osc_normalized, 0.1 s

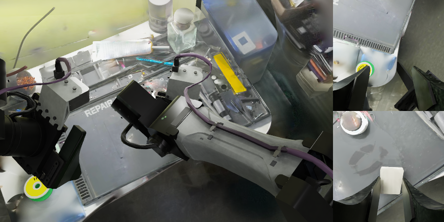R 331 -17 35, 52 -22 -83, -34 -94 3, 34. L 260 189 155, 17 -50 -85, -74 -64 23, 69. Camera 53 35 806, 39 -4 -92, -11 -99 0

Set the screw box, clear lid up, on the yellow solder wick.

[0.006, 0.005, 0.049, 0.025, -0.005, -0.003, 0.47, 0.000, 0.000, 0.000, 0.000, 0.000, 0.000, -0.59]
